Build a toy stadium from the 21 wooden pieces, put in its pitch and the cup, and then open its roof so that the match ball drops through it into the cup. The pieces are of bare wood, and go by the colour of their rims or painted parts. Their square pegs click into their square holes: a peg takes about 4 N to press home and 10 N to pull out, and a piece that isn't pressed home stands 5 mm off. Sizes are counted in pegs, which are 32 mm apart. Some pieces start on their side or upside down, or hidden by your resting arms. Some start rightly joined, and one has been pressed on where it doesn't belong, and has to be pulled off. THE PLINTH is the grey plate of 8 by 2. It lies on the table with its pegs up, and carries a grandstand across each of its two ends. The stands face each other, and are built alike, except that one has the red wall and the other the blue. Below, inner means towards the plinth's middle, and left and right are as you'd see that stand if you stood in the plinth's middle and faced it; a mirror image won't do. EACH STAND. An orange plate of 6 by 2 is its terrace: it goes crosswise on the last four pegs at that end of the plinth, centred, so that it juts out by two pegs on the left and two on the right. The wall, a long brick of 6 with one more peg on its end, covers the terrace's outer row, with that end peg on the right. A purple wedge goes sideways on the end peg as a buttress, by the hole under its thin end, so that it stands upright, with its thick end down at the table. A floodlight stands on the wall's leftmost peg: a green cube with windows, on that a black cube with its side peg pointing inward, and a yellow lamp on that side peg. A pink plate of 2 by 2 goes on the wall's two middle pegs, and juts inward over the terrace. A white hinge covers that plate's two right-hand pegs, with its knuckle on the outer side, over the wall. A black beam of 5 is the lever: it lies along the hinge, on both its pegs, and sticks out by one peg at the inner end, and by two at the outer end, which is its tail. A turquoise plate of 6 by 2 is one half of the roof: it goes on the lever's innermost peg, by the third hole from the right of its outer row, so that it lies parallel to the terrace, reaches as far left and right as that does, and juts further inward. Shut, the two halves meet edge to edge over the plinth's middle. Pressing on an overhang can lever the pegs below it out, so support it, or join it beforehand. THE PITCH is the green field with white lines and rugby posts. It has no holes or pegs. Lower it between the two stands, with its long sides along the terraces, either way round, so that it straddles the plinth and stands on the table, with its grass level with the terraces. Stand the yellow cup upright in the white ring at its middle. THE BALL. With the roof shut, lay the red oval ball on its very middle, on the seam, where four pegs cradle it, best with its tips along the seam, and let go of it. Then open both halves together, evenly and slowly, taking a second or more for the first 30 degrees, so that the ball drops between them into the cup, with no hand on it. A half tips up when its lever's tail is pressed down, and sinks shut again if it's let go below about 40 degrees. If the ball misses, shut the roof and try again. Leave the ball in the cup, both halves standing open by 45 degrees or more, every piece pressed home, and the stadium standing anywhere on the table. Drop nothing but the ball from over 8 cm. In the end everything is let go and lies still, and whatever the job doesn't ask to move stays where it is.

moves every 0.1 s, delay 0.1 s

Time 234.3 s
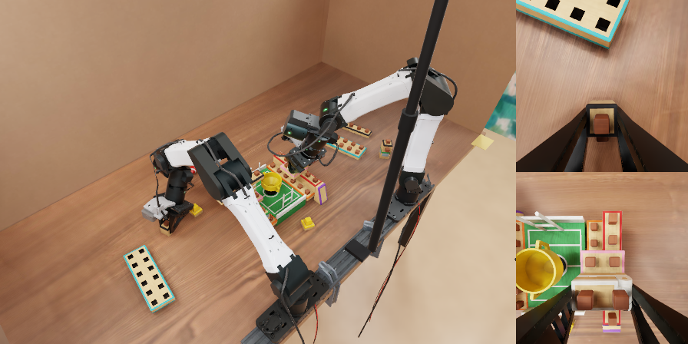C544 R530705464477592531575497567063 L431726418473586456414499551031

R497497504503499504490
R497497504503499504490
R498497504503499504490
R498497504503499504490
R498497504503499503490
R499497503502499502490
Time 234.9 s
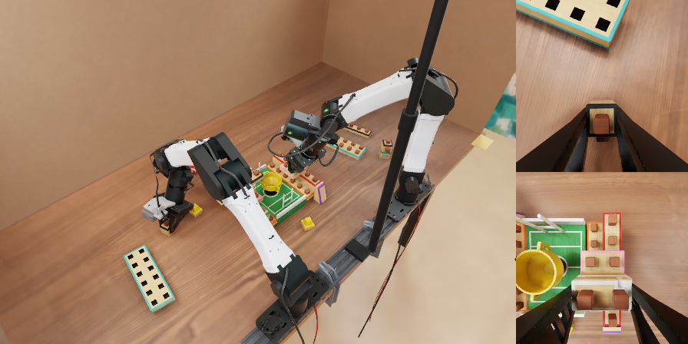C544 R530705465475592532574497567063 L431726418473586456414499551031

R499497502
R499497502
R500497501
R500497501
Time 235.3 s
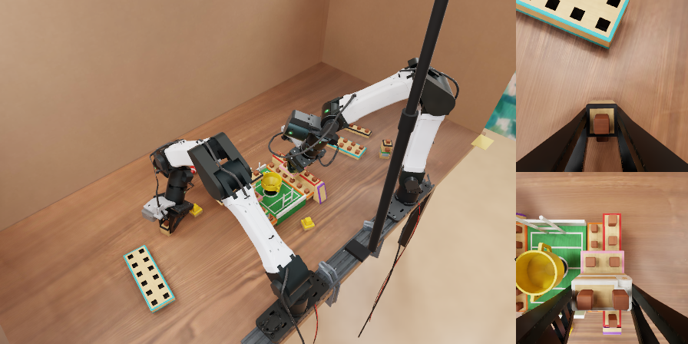C544 R530705465474591532574497568063 L431726418473586456414499551031

R500497501
R500497501
R500498500
R500498500
R500498501
R500498501
R500498501
R500498500501501501522 L501501500501500499523
R500498500501501501522 L501501500501500499523
R501500500500500500514 L499499502501500499514
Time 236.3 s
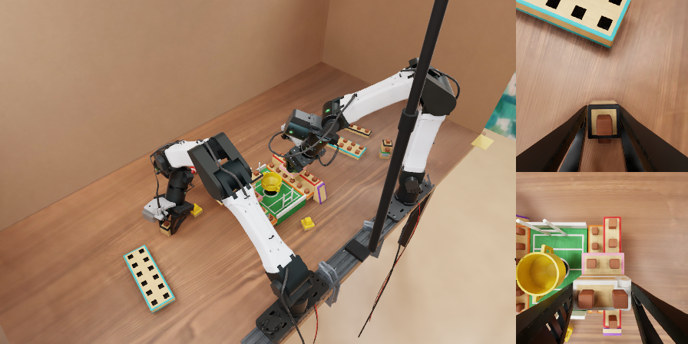C544 R529704466471590534574498567076 L432727417474586456414500551045

R503509498498500496500 L497497503
R503511497498500496500 L497497504
R503510497498500496500 L497497504
R503509497498500497500 L497497504
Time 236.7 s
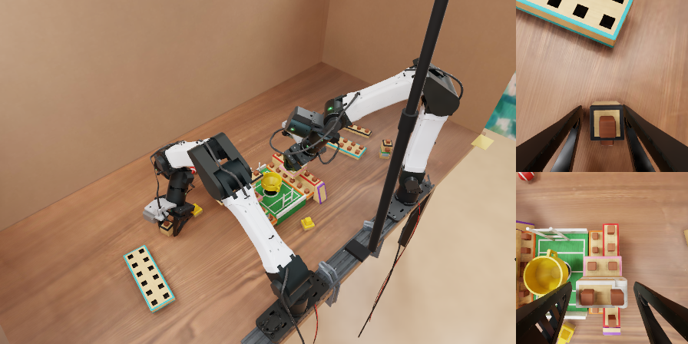C544 R529702466470589535574498567083 L432727417474586456414501551052

R502507497498500497500 L497497503
R505491493498499499500 L499479512502501503500
R506475488 L501461522503501504500
R506457480499496503500 L505453527503505501500
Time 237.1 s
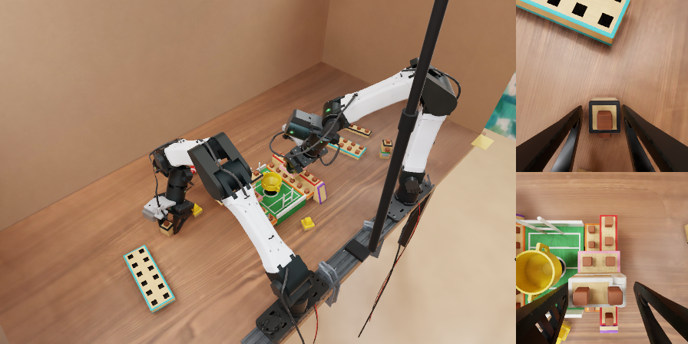C544 R532704465476591534574494567083 L432724418476587457414501551052

R502442475499493507500 L510453528503509496500
R504460466498482504500 L508469514502518487500
R506485459497472499500 L502484502501526479500
R507505455497463494476 L501495493501533474500
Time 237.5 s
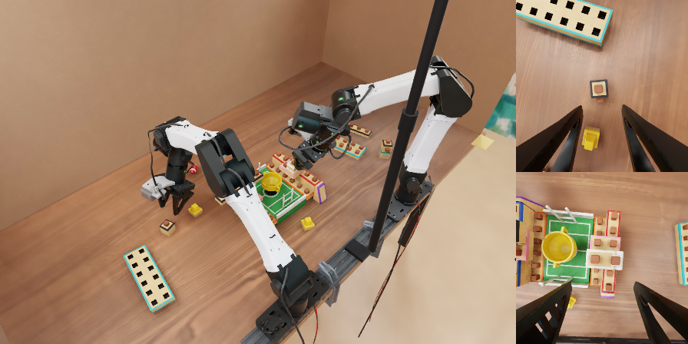C544 R535693457473592530566495575083 L435712425478589461420507559052

R509513454497458493476 L498497491503537472500
R510517455497456493489 L500499491505541472500
R510518454497455494500 L501498494508543472500
R509522455496455495500 L502497496511545474500
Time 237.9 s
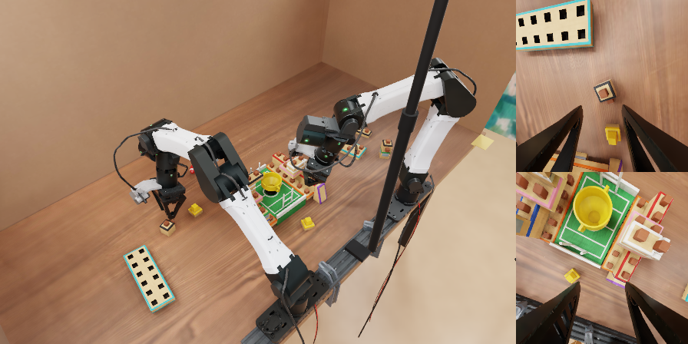C544 R538698443473595516531493595061 L434711421494595468447524582052

R511528456496455495500 L501496497513545476500
R512532460496459495500 L501497497516546478507
R513534463497462495500 L501496497518546479507
R504529473497472499500 L501495498520546482500
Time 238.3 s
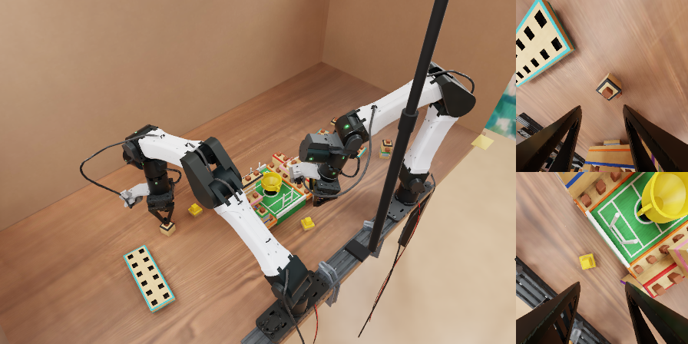C544 R540706432474597502489495599061 L434711418508598480490520597057

R495523481497481502500 L500494498522547484500
R496513489498489501500 L501495499524547487500
R501507493499493500500 L501495499526546488500
R503503495499495500500 L502496499528546490500
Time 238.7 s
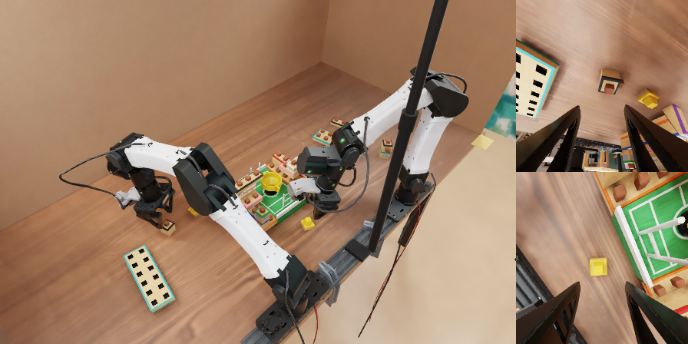C544 R538713427473596496472496596061 L433711415520598495533498594058

R503503495498496500500 L502498499529545492500
R502502495498497500500 L502498499531544495500
R502502496498497500500 L503498499531544497500
R501501496 L503498499532543500500
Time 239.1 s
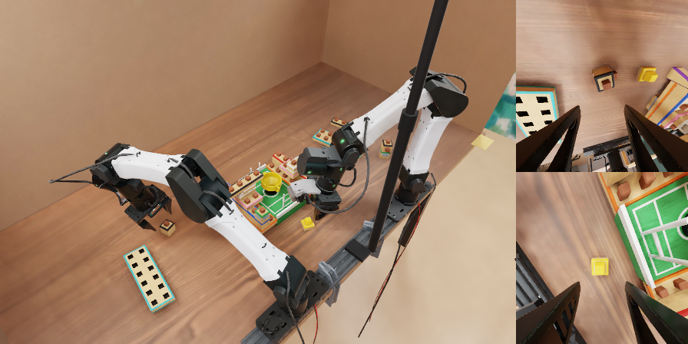C544 R539713427474596495471497596061 L431710412529595511567472569058

R501501497 L502499500534542503500
L501499500535541505500
L499498501536540508500
L497498502537539512500
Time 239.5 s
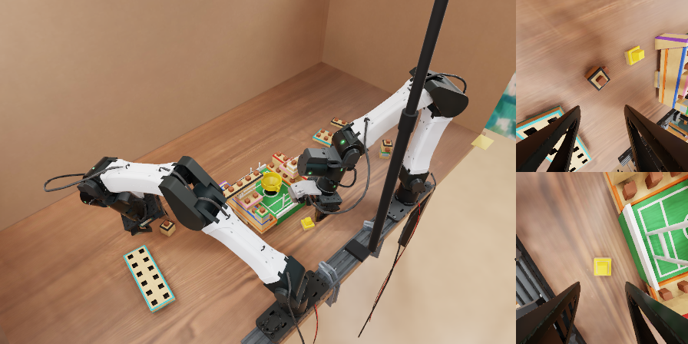C544 R539714426474596493469498595061 L430709410535589528586458528058

L497500503537538514500
L497502502537536516500
L497502503537534518500
L499506504535531519500
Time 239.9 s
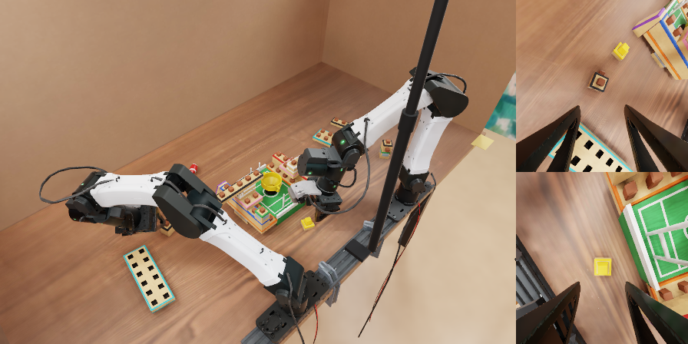C544 R539714426474596493469498595061 L427709408536582545593468483058

L500510505532528520500
L506518511524522515500
L512524516517516509500
L513518514511510504500
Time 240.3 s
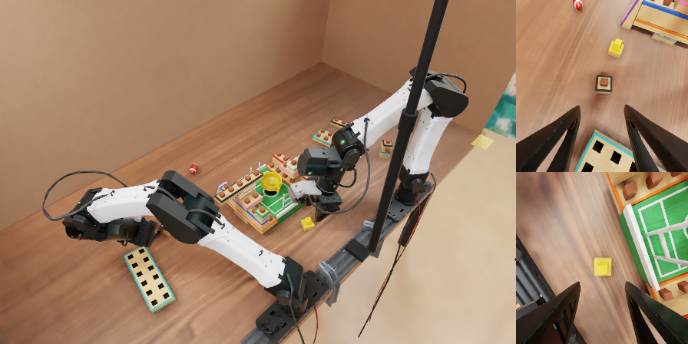C544 R539714426474596493469498595061 L425714409534574558589495455058

L511510510507505500500
L508502509505503499500
L507500508504502499500
L506500508503502499500
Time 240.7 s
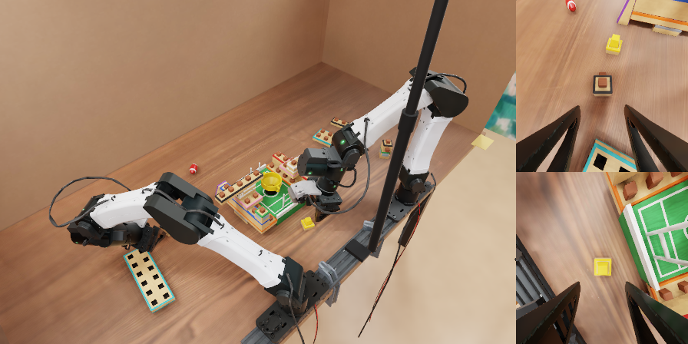C544 R539714426474596493469498595061 L426717410535572560587499450058

L506501508503502499500
L506501506
L505501503
L502501501
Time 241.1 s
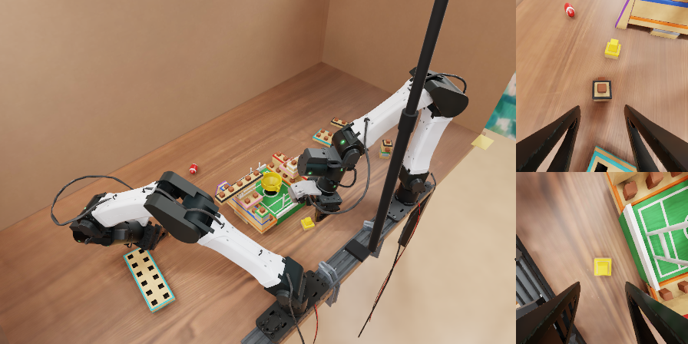C544 R539714426474596493469498595061 L428717412536571561586499449058

hold
hold
hold
R498508500 L502506505
R495516500501501501500 L505512511
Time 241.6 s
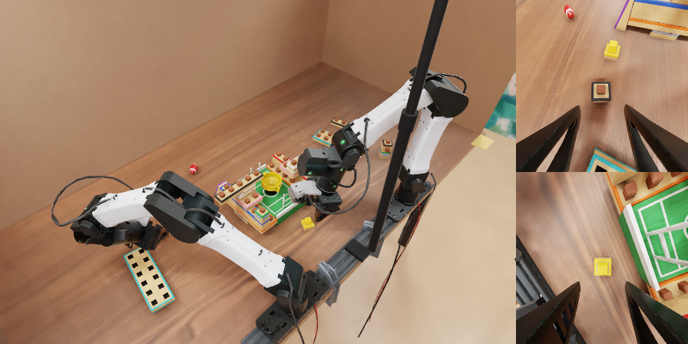C544 R539714426473596493469498595061 L428717412536570561586500449058

R496525500 L510516515
R499530500502501497500 L512517517499498498500
R499526501501501497500 L510515514499497497500
R499522501501501497500 L509510511499497496500
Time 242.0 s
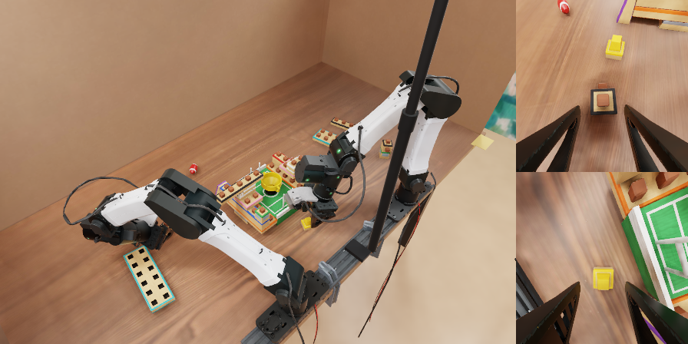C544 R536720425471596493468498595061 L430724417536571561585503447058

R500516501 L505504507499497497500
R501513502 L503503505499497497500
R502508502 L502502502499497498500
R501506502 L501500501499497498500
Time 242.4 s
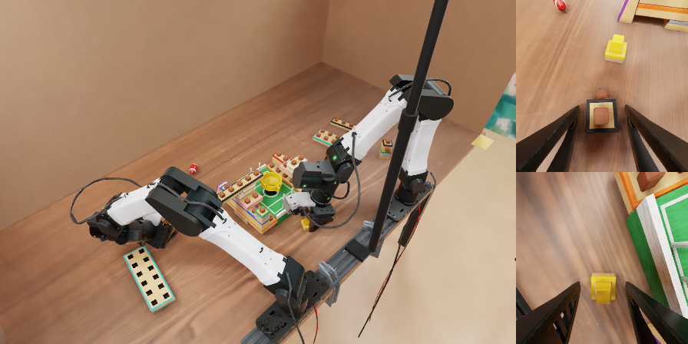C544 R535724424472596493468498595061 L432726419536570561585502448058

R502505502 L501499500499498498500
R502504502 L500497501
R502504502 L499497501
R501504502 L499497501
R501504502 L499498501
